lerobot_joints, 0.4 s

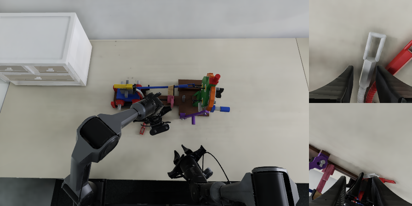R joints 91 96 -22 -93 46 -51, 154 -57 69, 70 27 -66, -58 76 -30, 29. L joints -41 120 -74 8 47 115, 302 63 18, 9 6 -99, -34 94 3, 25. Camera -11 4 989, 37 5 -93, 2 -100 -4
{"right_j1.pos": 91.2, "right_j2.pos": 96.4, "right_j3.pos": -22.3, "right_j4.pos": -92.6, "right_j5.pos": 45.6, "right_j6.pos": -51.4, "right_grip.pos": 29, "left_j1.pos": -41.4, "left_j2.pos": 120.1, "left_j3.pos": -73.7, "left_j4.pos": 8.5, "left_j5.pos": 46.6, "left_j6.pos": 114.7, "left_grip.pos": 25}

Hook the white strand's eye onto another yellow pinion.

{"right_j1.pos": 91.2, "right_j2.pos": 96.4, "right_j3.pos": -22.3, "right_j4.pos": -92.6, "right_j5.pos": 45.6, "right_j6.pos": -51.4, "right_grip.pos": 30, "left_j1.pos": -41.0, "left_j2.pos": 119.9, "left_j3.pos": -73.0, "left_j4.pos": 8.2, "left_j5.pos": 45.4, "left_j6.pos": 114.3, "left_grip.pos": 26}
